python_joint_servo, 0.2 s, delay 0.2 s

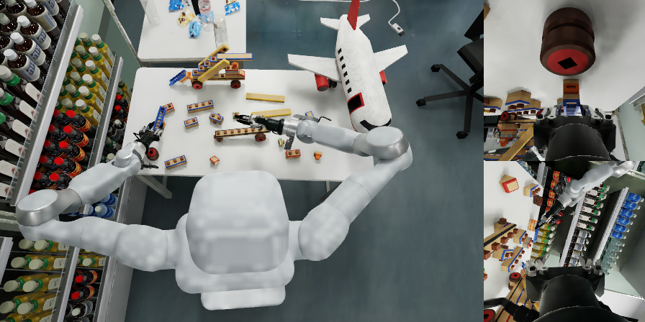R joints 33 41 -107 91 -32 9 52, 502 -32 199, 28 96 -2, -24 10 97, 74. L joints -29 -17 102 -99 93 13 11, 581 337 48, 84 -22 -50, 26 97 1, 41. Camera -27 -25 1216, 32 -1 -95, -6 -100 -1
right.servo_j([0.578, 0.710, -1.865, 1.593, -0.559, 0.160, 0.910])
right.gripper.move(0.074)
left.servo_j([-0.498, -0.305, 1.780, -1.723, 1.624, 0.234, 0.201])
left.gripper.move(0.041)

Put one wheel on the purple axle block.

right.gripper.move(0.071)
left.servo_j([-0.553, -0.164, 1.790, -1.833, 1.698, 0.173, 0.193])
